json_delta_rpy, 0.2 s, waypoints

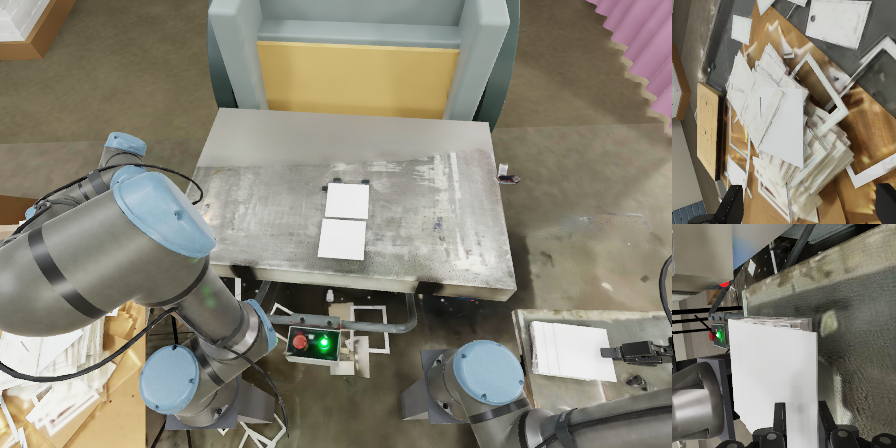R 54 -647 46, 14 81 -57, -9 -57 -82, 23. L 271 574 167, -59 49 -64, 49 -42 -76, 88. Camera -105 -29 972, 50 1 -87, -2 -100 -2

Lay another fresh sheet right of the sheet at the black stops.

{"right": {"position": {"x": 1.2, "y": -0.5, "z": 25.1}, "grip": 0.00}, "left": {"position": {"x": 0.1, "y": 0.1, "z": 0.1}, "rotation": {"roll": 0.1, "pitch": -0.1, "yaw": 0.0}}}
